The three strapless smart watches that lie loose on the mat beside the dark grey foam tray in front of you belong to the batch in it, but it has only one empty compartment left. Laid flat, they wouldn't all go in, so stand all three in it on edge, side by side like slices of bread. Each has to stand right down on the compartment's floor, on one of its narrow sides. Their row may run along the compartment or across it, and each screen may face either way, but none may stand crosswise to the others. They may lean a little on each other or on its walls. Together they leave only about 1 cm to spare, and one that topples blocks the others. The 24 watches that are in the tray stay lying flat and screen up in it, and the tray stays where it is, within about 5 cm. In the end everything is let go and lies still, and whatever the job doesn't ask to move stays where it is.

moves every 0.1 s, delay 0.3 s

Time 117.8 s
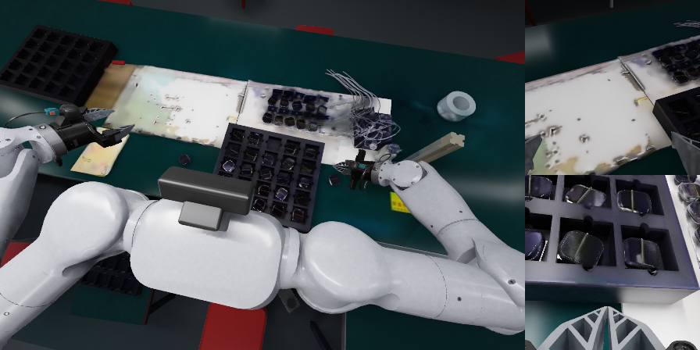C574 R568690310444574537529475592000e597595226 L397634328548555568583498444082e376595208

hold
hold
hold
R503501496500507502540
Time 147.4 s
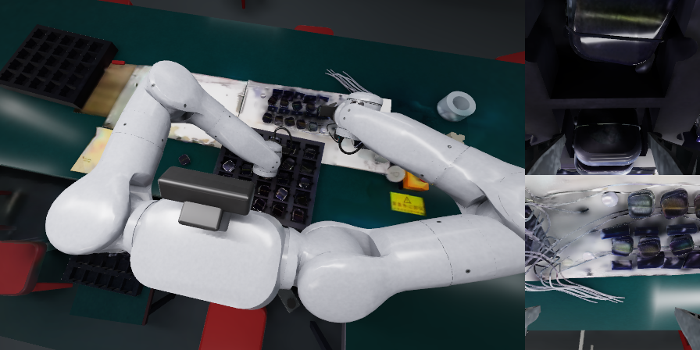C574 R563656348514581557403500524082e594575252 L510700342514581557403500524052e445598323

L499472500500500500513
L495465503497495494524
L489465505494489489518
L477466509492486488509
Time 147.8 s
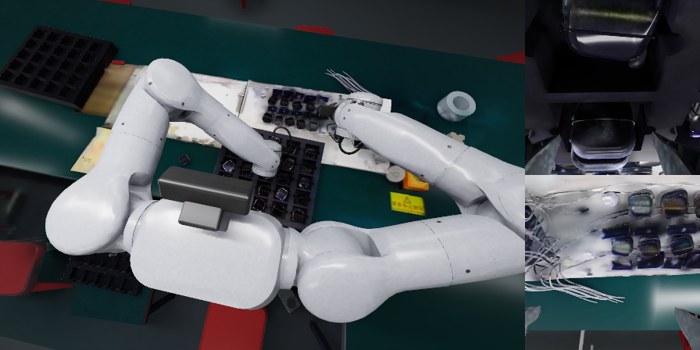C574 R563656348514581557403500524082e594575252 L509697342513581557403499523061e443596324

L471466510492486487500
L461466513492486487500
L456466514492486487500
L473479510496491493500
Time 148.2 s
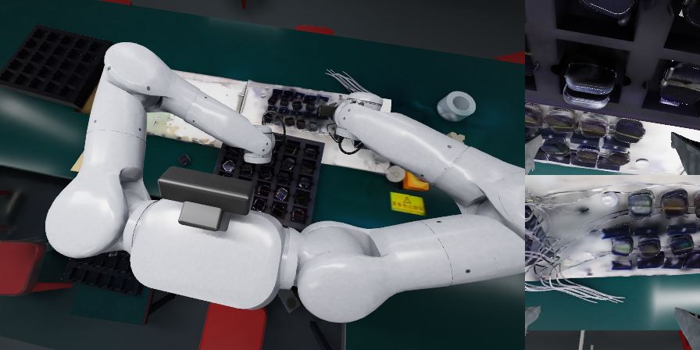C574 R563656348514581557403500524082e594575252 L503684343517584551401514508082e428589325

L492491505500497498500
L501498499
hold
hold
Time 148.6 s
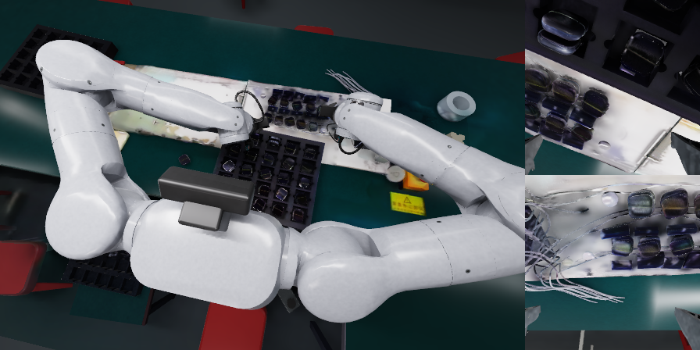C574 R563656348514581557403500524082e594575252 L490675348520586547404527492082e407586321

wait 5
L495502502499499500500e497500499
L482508505496496501500e490499496
L462516509492492503500e480499492
L443522512489487504500e471499487
L429527509486482503500e464499482
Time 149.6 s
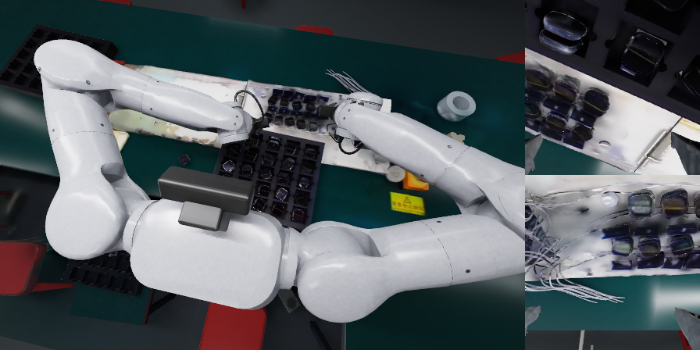C574 R563656348514581557403500524082e594575252 L489675348520587546404527490082e406585320

L419530503482478501500e459500476
L414531495480475498500e455502469
L415530485479472493500e453504462
L421529475478469488500e453506456
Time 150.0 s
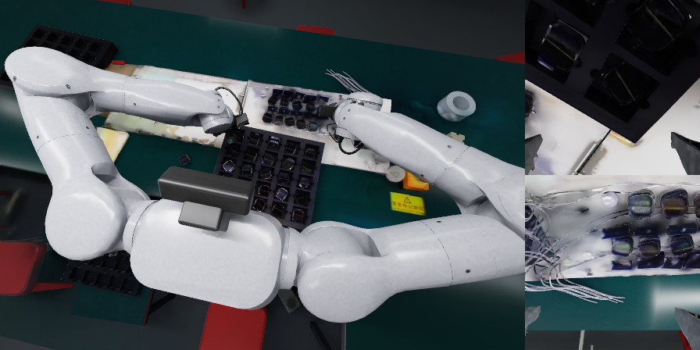C574 R563656348514581557403500524082e594575252 L466684350509595531408520467082e394585314

L430525469479466484500e456509450
L442521466481463480500e461512445
L453518467484462477500e466515442
L463515471488462475500e473518440
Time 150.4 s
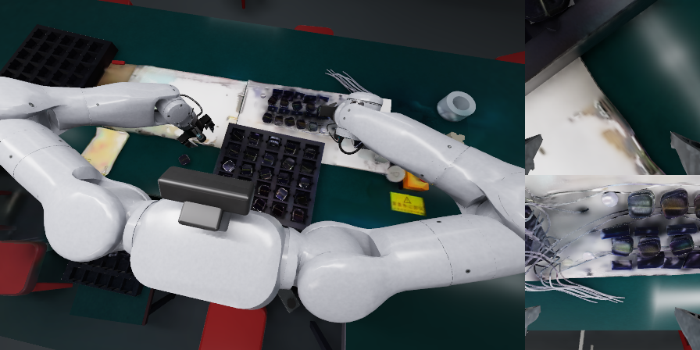C574 R563656348514581557403500524082e594575252 L435696341516599504431514429082e376587299

L470511475492461474500e479519440
L473510478494462474500e486519442
L473510482496464477500e492520446
L479506490499465478500e497522450
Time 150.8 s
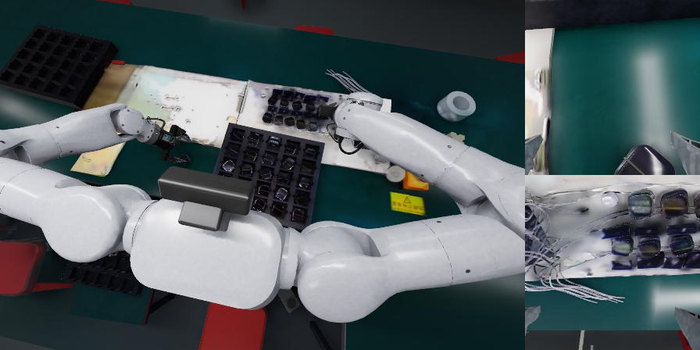C574 R563656348514581557403500524082e594575252 L419701329550586502483512402082e363593276

L480506492500469482500e501519457
L482505493501476486500e503515467
L486505493500482490500e503512476
L491504496500489495500e502507486
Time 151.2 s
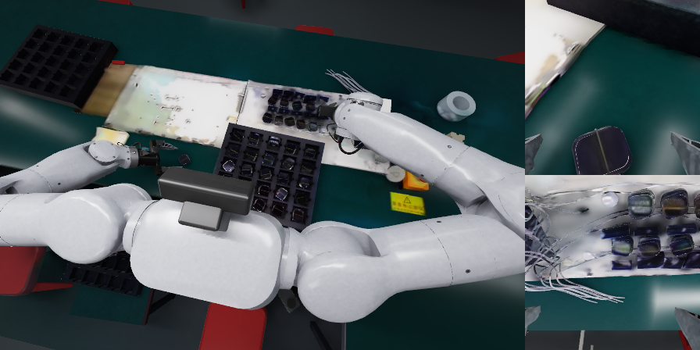C574 R563656348514581557403500524082e594575252 L410703324569566529535505406082e360601255

L496502498500496498500e501503495
L498501500
hold
hold
